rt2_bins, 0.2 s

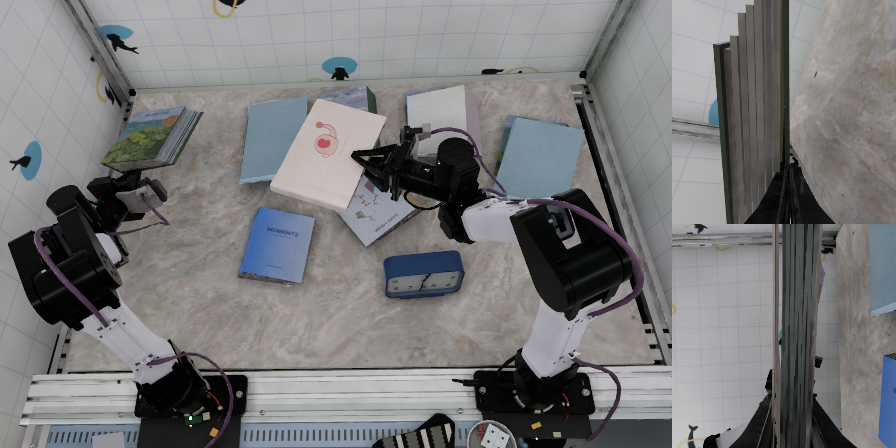R 378 -10 199, 42 91 -3, -3 -2 -100, 15. L 422 448 118, 96 -17 -22, -26 -28 -92, 2. Camera -172 -7 943, 49 5 -87, 0 -100 -5

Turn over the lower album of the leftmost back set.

0 128 128 128 128 128 128 255 129 131 120 164 121 127 255
